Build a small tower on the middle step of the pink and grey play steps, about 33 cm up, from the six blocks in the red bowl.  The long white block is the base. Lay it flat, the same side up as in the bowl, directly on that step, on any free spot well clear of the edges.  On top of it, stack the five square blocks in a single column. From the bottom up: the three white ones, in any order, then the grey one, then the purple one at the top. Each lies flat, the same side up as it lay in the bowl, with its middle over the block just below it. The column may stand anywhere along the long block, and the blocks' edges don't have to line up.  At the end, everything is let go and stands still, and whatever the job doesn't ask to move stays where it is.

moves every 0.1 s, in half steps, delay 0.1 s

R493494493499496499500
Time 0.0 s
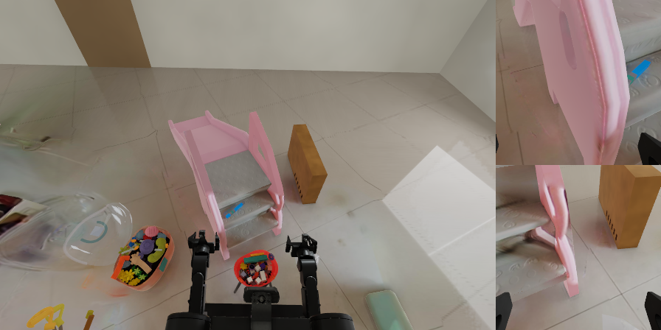C548 R564777371499536593600502501099e576787254 L449775376498536593600503501099e438787259

R488492487494494497500
R470472470490480492500
R455456457485468486500
R452440447481456479500
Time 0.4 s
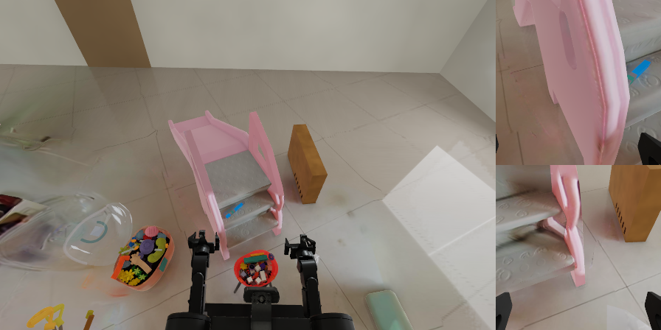C548 R560775367491544589600500510099e578786255 L449775376498536593600503501099e438787259

R443434443480448478500
R449430452483446475500
R448436455481444476500
R450450456480444475500
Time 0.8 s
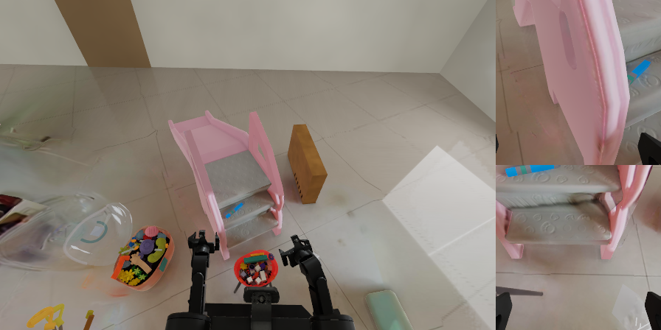C548 R548767354467563570588494547099e594780263 L449775376498536593600503501099e438787259

R448458455480446475500e600424614
R443464452479446476500e639368642
R448472442479442468500
R445478442480446469500
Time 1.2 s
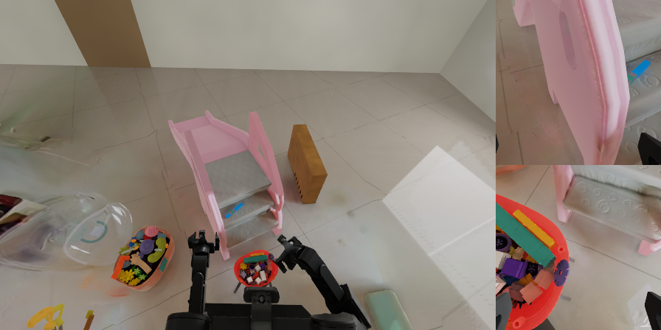C548 R535759343454579540561496579099e612764287 L449775376498536593600503501099e438787259

R434482439481452476500e517368641
R449490449490466482500
R465492461495478486500
R472500469493490495500e485460546
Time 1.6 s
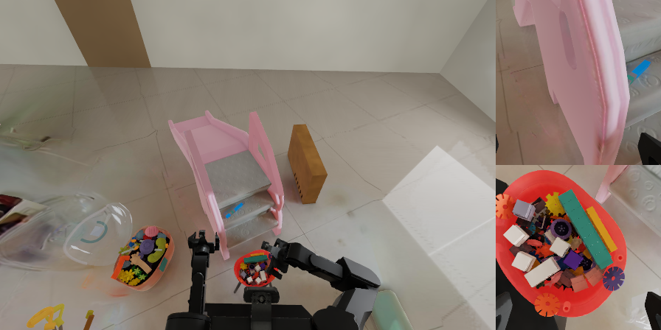C548 R524756333457589517537500593099e618741312 L449775376498536593600503501099e438787259

R476492479501492499500
R492496488
R493500490e497490511
R496502496e498490510
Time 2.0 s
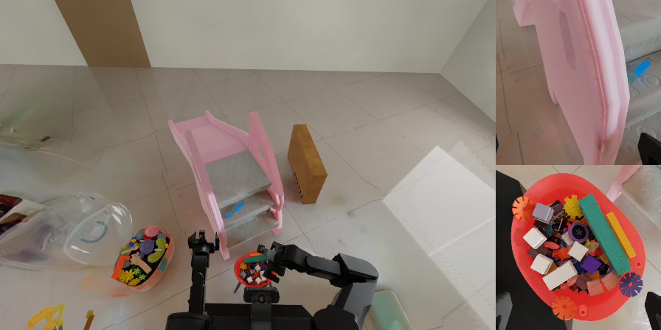C548 R521755330458589514534501594099e616737317 L449775376498536593600503501099e438787259

hold
hold
hold
R500506497501492501495
R496514493501486507495
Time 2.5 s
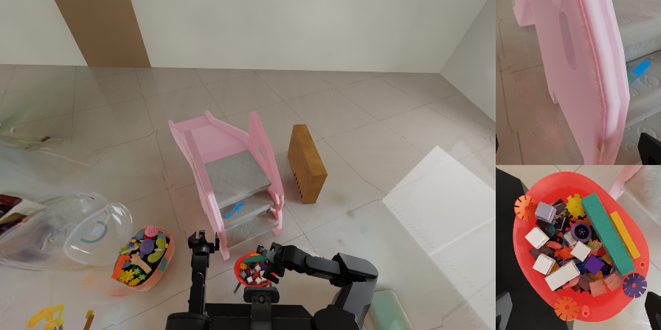C548 R520755329457589514532501595098e616736317 L449775376498536593600503501099e438787259

R498530491499472514478e539470478
R501546489498460521480e547468468
R515554505498462515472
R509550510496462520483
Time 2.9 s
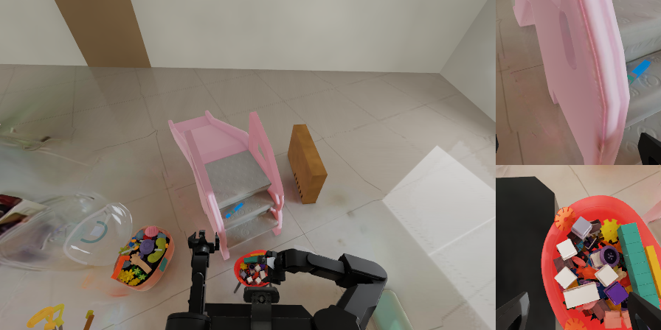C548 R516758323440580501501500600068e621733314 L449775376498536593600503501099e438787259

R505556509493470517484
R509562513495480510493
R509550513497492503500
R506536513496504498500
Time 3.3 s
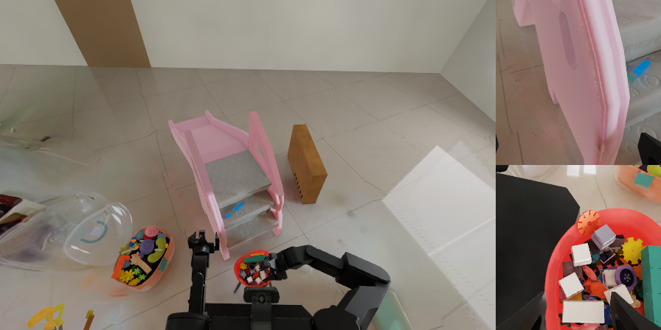C548 R515766322431571485477499597047e623733311 L449775376498536593600503501099e438787259

R505522509
R505516506
R504512507
R504510507
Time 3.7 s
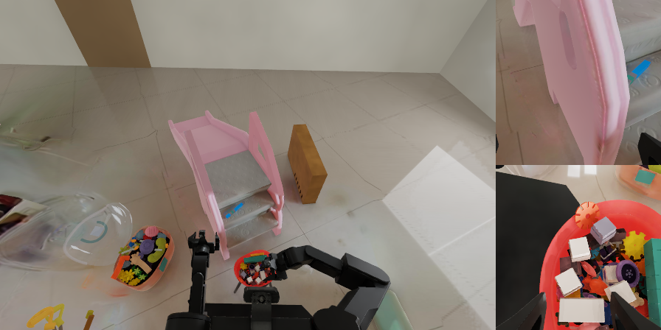C548 R516768323431571484478500597047e623735311 L449775376498536593600503501099e438787259

R504510507
R504510507
R504510507
R505510506
R504510504
R501506501
R503504503
R503504503
R503510503
R504516504
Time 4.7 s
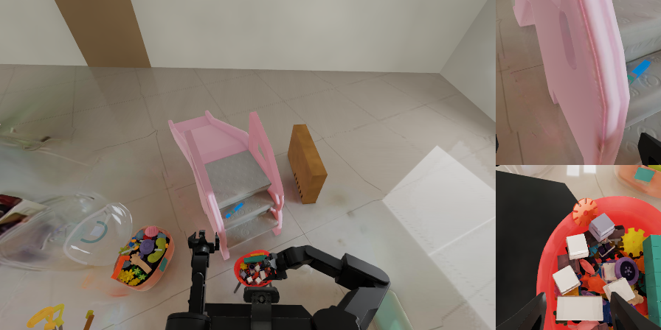C548 R516769323431571485478500598047e623735311 L449775376498536593600503501099e438787259

R504518504
R504518504
R503518503
R503520500
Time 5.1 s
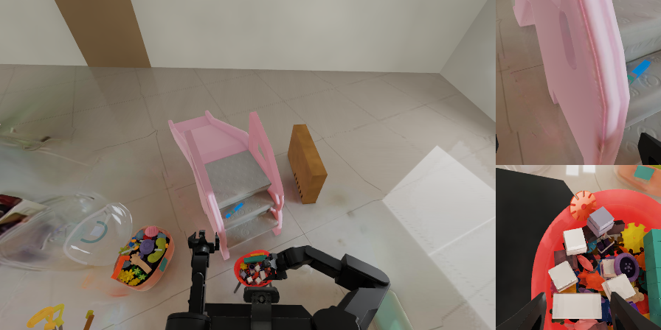C548 R516771324431571485478499598047e623736310 L449775376498536593600503501099e438787259

R503520500
R501520499
R500518500
R500516500
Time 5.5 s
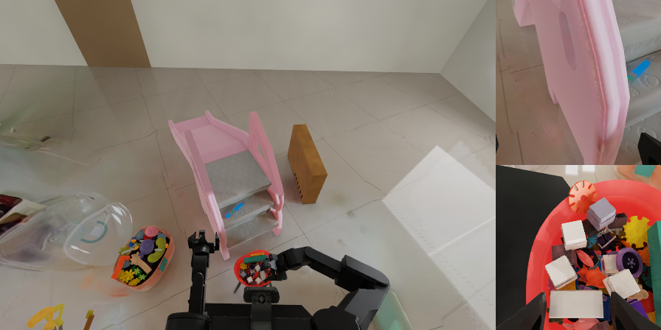C548 R517774324431571485479499598047e623737309 L449775376498536593600503501099e438787259

R500516500
R499512499
R497508497
R497504500
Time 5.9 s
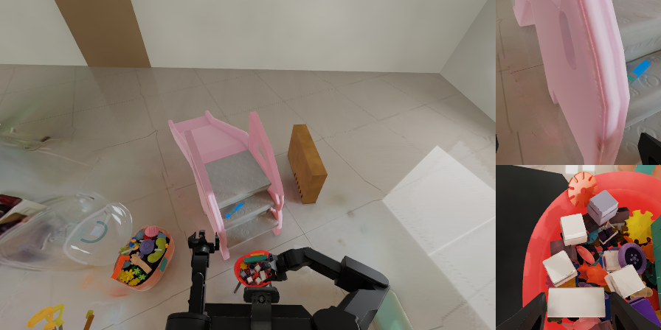C548 R517776324431571485479500598047e623738309 L449775376498536593600503501099e438787259

R497504500
R496504498
R496504498
R496504498
R496504498
R496504498499500499484
R499502499499500499484
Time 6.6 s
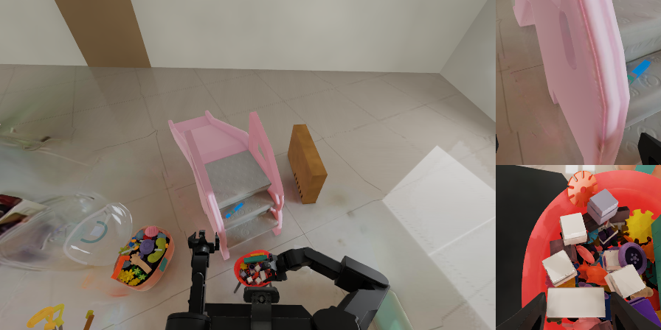C548 R517776324431571485479500598044e623738309 L449775376498536593600503501099e438787259

R499500499500500500491
R499500499500500500491
R499500499500500500491
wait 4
R499490499
R499480499
R499452501
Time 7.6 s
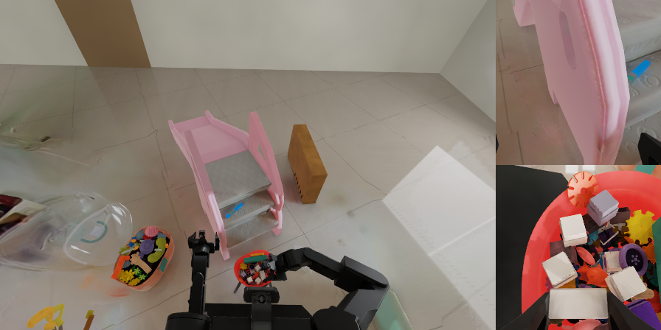C548 R517776324432572485479500598041e622737309 L449775376498536593600503501099e438787259

R498428504
R494426535506502503490
R491442562506506503490
R483466604504526502490
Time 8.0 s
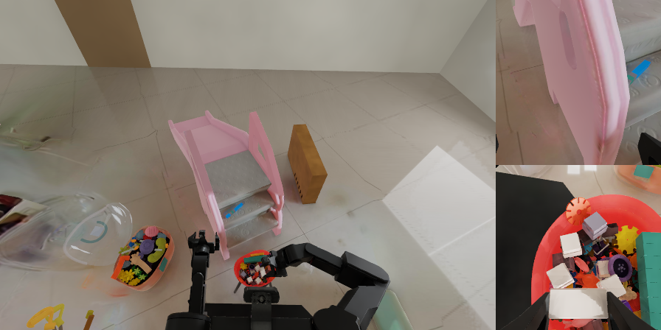C548 R516767327432572485480502598041e622734313 L449775376498536593600503501099e438787259

R477484636503544503490
R480496639501554501490
R483498639503562500490
R481498628503562503490e454546515
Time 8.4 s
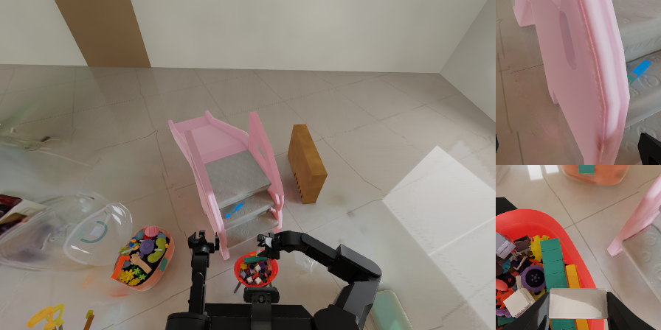C548 R512766352431572509513501599041e616735318 L449775376498536593600503501099e438787259

R480506615500560503490e443556514
R479522605498560504490
R480528607500560503490
R482540608498560504490
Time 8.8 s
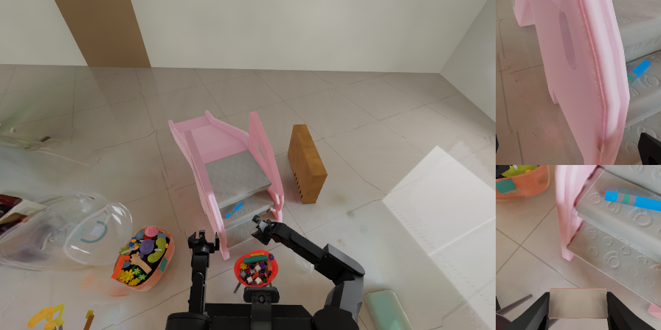C548 R508769376443572540556499583041e604744321 L449775376498536593600503501099e438787259

R483550612499560501490
R484560617496556501490
R484560622499552501490e387524530
R491560624499536499490e399504532
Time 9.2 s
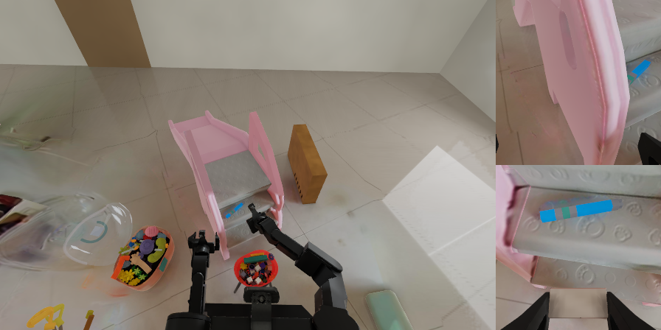C548 R504779398463571560584499553041e586751327 L449775376498536593600503501099e438787259

R493560617494520503490
R509554608494514500490
R515544597496510498490
R508540568496506498490
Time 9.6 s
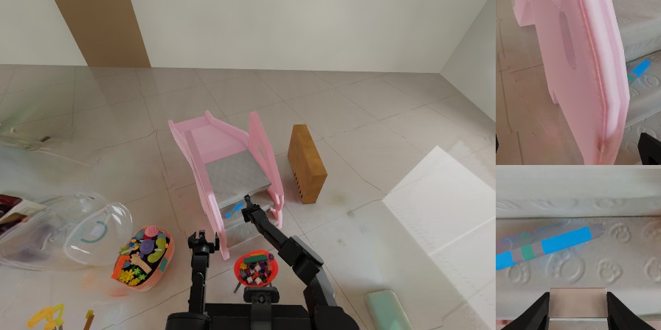C548 R499790418469571563590500545041e569749333 L449775376498536593600503501099e438787259

R507542550496508498490
R507530532496506501490
R510518520496506501490
R509500516
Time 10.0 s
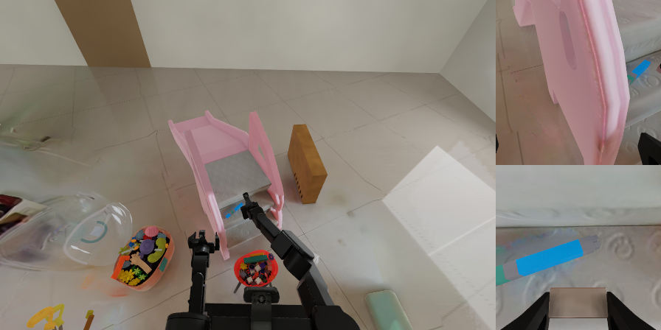C548 R499798425471572563590499543041e560745337 L449775376498536593600503501099e438787259

R505490512
R499484511
R498482510
R498482510
R498482510
R498482510
R498482510
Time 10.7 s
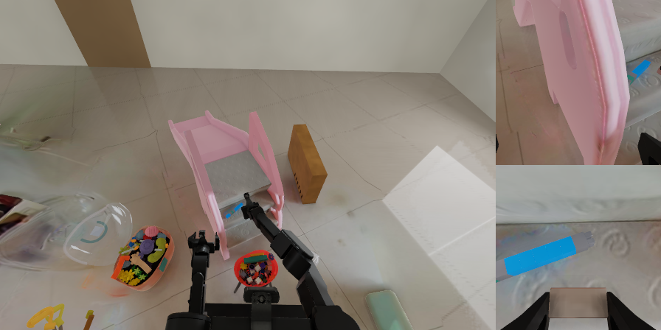C548 R500800426472573562591499542041e559745337 L449775376498536593600503501099e438787259

R500486508
R498494504
hold
hold
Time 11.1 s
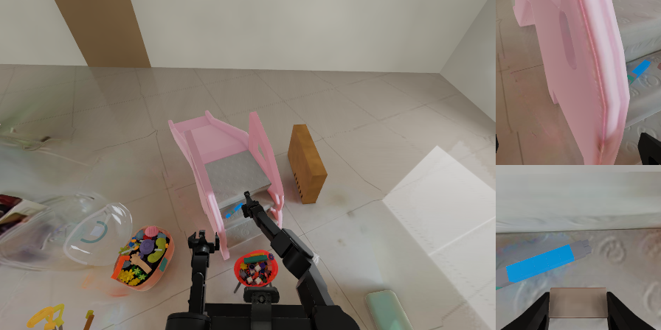C548 R499798427471572563591500542041e559744338 L449775376498536593600503501099e438787259

hold
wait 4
R501504499
R503510497
R503514494
